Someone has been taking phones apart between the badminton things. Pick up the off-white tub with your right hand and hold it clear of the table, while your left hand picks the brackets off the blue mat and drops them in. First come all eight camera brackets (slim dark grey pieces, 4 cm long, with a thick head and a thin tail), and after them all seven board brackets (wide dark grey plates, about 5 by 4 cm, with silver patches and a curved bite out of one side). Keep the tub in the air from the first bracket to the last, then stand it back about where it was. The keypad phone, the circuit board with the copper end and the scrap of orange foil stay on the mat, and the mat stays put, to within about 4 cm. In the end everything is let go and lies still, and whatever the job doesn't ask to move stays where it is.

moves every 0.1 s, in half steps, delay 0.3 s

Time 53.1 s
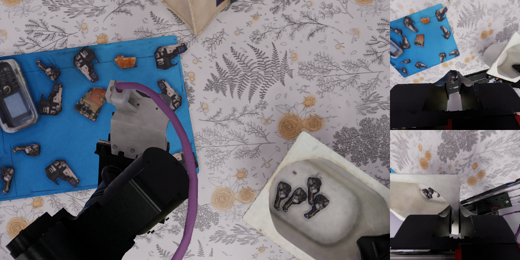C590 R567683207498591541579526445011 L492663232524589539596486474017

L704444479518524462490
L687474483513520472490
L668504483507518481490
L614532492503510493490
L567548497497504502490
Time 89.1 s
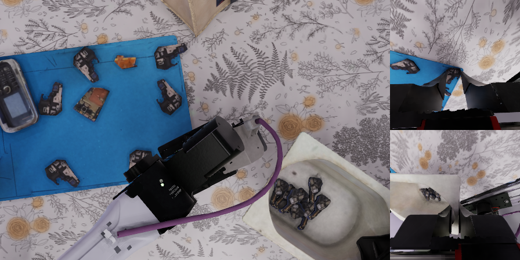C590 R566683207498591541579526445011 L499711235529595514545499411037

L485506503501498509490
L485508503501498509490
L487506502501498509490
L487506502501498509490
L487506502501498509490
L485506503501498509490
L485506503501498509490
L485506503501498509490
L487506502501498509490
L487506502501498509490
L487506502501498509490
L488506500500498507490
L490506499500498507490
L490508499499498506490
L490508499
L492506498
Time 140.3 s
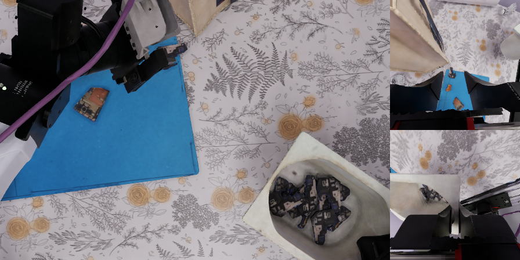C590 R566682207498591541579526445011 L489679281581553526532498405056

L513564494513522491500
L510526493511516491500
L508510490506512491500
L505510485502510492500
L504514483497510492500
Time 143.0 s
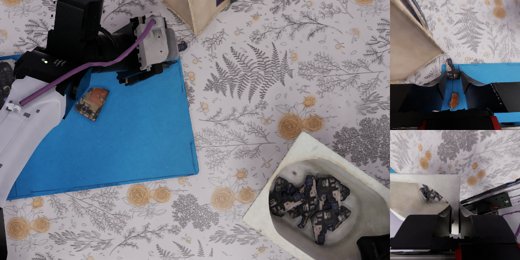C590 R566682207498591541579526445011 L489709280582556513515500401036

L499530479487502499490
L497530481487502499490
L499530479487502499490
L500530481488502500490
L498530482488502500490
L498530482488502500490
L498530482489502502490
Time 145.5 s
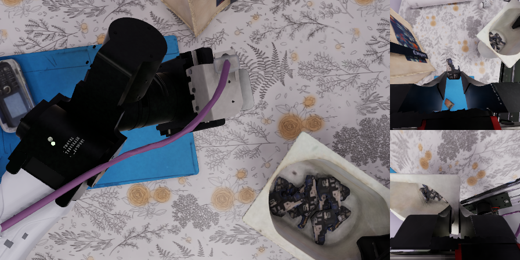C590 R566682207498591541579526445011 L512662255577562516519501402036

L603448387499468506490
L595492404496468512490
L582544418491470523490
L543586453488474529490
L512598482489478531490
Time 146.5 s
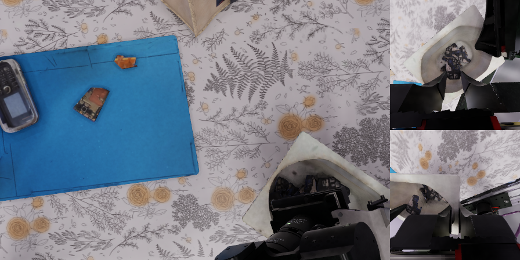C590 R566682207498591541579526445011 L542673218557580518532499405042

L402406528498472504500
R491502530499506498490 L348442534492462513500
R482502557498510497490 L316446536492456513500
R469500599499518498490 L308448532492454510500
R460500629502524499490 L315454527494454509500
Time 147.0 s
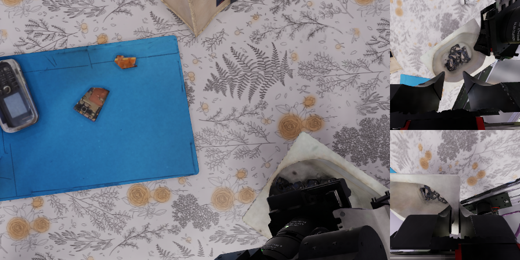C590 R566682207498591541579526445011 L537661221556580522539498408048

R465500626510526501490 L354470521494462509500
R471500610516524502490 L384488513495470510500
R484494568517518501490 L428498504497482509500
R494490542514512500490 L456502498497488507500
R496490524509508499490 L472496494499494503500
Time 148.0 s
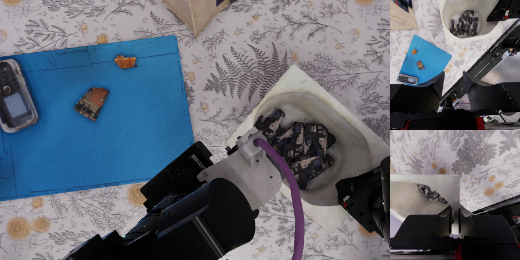C590 R559685228504593538572524435011 L502654229540586530564497423048

R500494507 L482488498503494498500
R500494507 L482488498503494498500
R500494507 L482490498504494499500
R500494507 L483486499503496498500
R500494507 L483486499503496498500
R500496507 L483484499503496498500
R499496506 L483484499503496498500
R499498503 L483484499503496498500
L483486499503496498500
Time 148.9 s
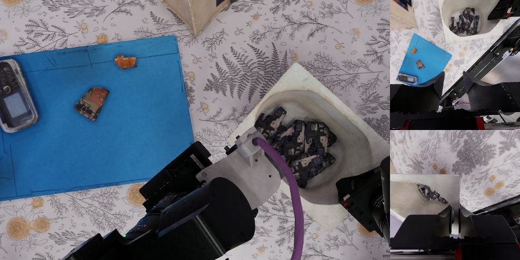C590 R559685228504592539571524434011 L502655229540587530565497424048

L483484499503496498500
L484486498503496498500
L484490498
L487492499
L487492499
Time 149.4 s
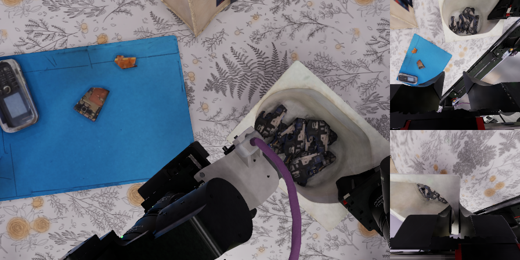C590 R559685229505592539571525434011 L501654229540586530565497424048

L487492499
L487492499
R500524493501496502490 L487492499
R500548486502492503490 L487492499
R501572483498494501490 L487492499
R502588477490494499490 L488492500
R499578484490494499490 L492494503
R497566492493494500490 L497498502
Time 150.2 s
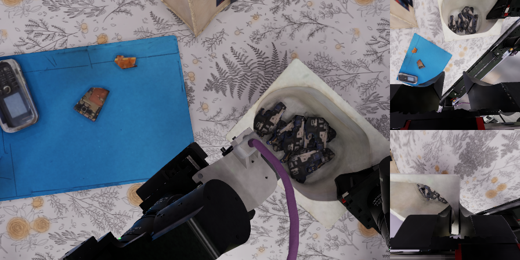C590 R559688229504591541571526435011 L500654228540586531565497424048

R499556491496494501490
R500548488496494501490 L501504502
R498540487496494501518 L501504502
R499534484494494502518 L501504502
R501524483493494500534 L501504502
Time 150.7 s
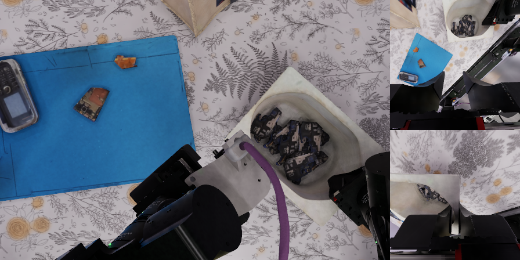C590 R560697228505592539571525434011 L499652228541586532566497425048

R505524471487496499519 L500504500
R513496461484496498514 L500504500
R519464459486496497500 L500504500
R525422458487498499500 L500504500
R530392454489498498500 L500504500
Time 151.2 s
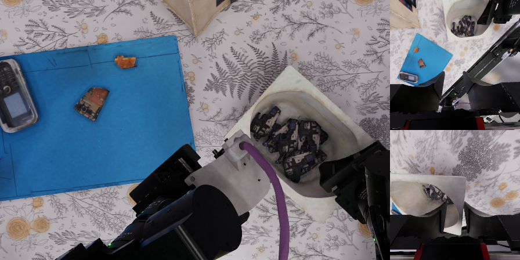C590 R559697231503590544571529436045 L499652229540586532566497425048

R534408447485498495500 L500504500
R530434440480496494500 L500504500
R523484437472494494500
R518516440471494495500 L500504500
R513532446473494496500
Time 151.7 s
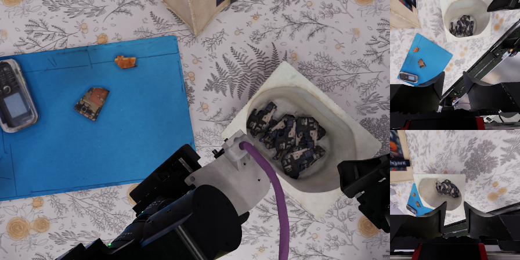C590 R561676233502586551570535438046 L499652229540586532566497425048

R511532455476496496500
R510530460479496497500
R508528461479496497500
R509528463479496497500
R508528464481496496500
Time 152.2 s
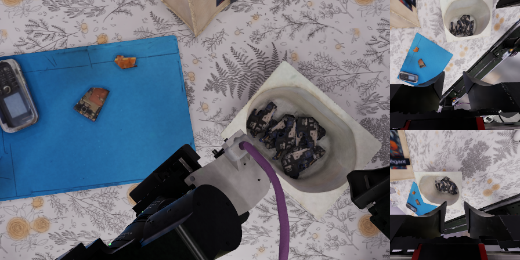C590 R562672230503588548570532437046 L499653229540586532566497425048

R508526464481496496500
R509526466482496498500
R510526465482496498500
R510526467482496498500
R509526466482496498500
R509526466482496498500
R509526466482496498500
R509526466482496498500
R509526466482496498500
R508526468483496496500
R505522475486498497500
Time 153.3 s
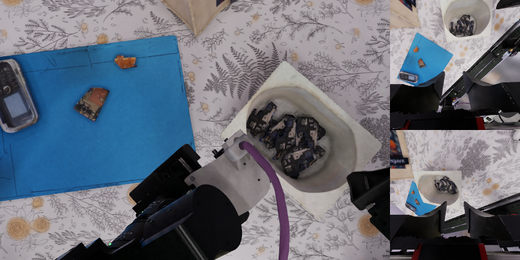C590 R562672229503588547571532437046 L499653229540586532566497425048

R502520482489498498500
R503518486492500498500
R502516489492500498500
R501516490493500500500
R501516490494500499500
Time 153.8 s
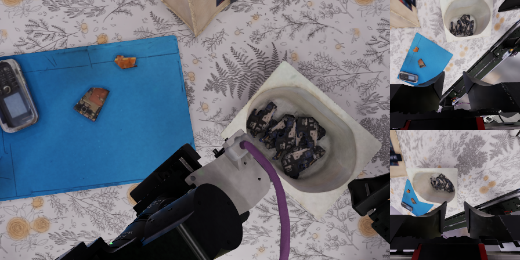C590 R563674226503590543572528436046 L499653229540586532566497425048

R502516492494500499500
R502516492494500499500
R502516492494500499500
R502516492494500499500
R502516492494500499500
R502516492494500499500
R503512493
R502508496
hold
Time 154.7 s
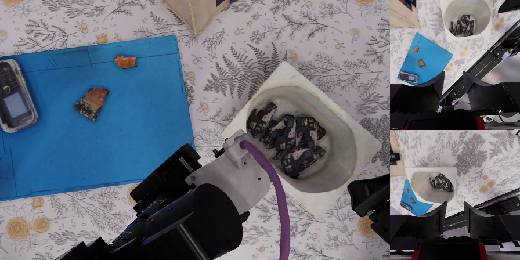C590 R563674226503591542572527436046 L499653229540586532566497425048

hold
hold
hold
hold
hold
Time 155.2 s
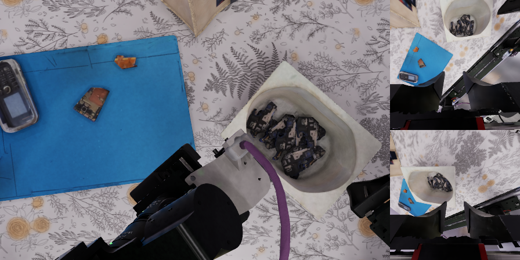C590 R563675225503591541572526436046 L499653229540586532566497425048

hold
hold
hold
hold
hold
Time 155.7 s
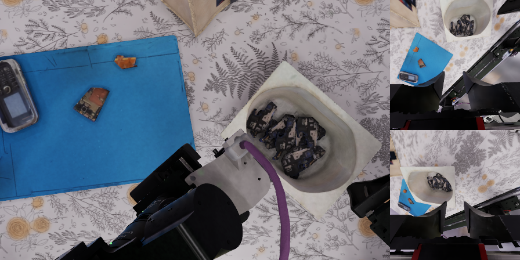C590 R563676225503591540572526435046 L499653229540586532566497425048

hold
hold
hold
hold
hold
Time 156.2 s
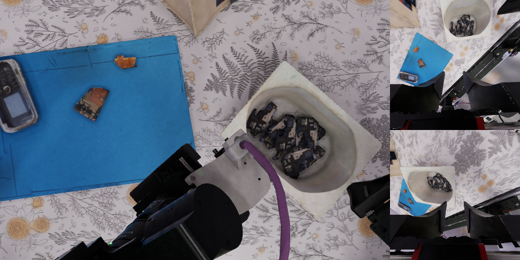C590 R563676225503591540572526435046 L499653229540586532566497425048

done
